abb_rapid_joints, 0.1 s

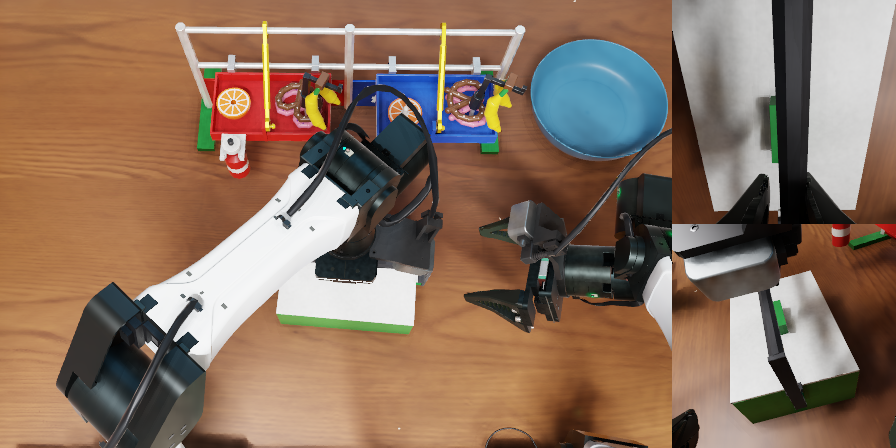R joints -8 79 45 -50 -64 -73, 242 -136 156, 18 88 -44, 94 -28 -19, 88. L joints -42 105 88 -74 1 53, 254 24 136, 0 0 -100, -100 9 0, 15. Camera 28 32 901, 33 1 -94, 1 -100 -1
T_ROB_R: MoveAbsJ [-7.6,79.2,44.6,-50.0,-64.1,-72.7], vmax, fine, tool0;
T_ROB_R: g_MoveTo 87.6;
T_ROB_L: MoveAbsJ [-42.0,104.8,87.8,-73.7,0.9,52.8], vmax, fine, tool0;
T_ROB_L: g_MoveTo 15.2;

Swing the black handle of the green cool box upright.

T_ROB_R: g_MoveTo 87.2;
T_ROB_L: MoveAbsJ [-42.0,104.6,87.7,-73.6,0.4,52.6], vmax, fine, tool0;
T_ROB_L: g_MoveTo 15.9;
